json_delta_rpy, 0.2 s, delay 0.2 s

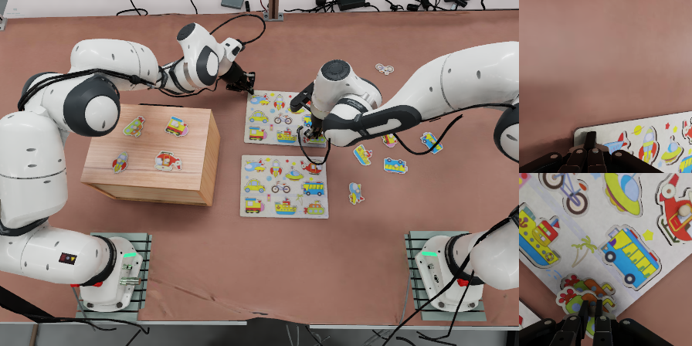R 421 -146 40, -2 -2 -100, 68 -73 0, 12. L 615 88 20, -1 -50 -86, -1 -86 50, 0. Camera -52 39 1041, 31 2 -95, 0 -100 -2

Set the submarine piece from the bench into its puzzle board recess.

{"right": {"position": {"x": -0.5, "y": -0.1, "z": -0.7}, "grip": 0.00}}
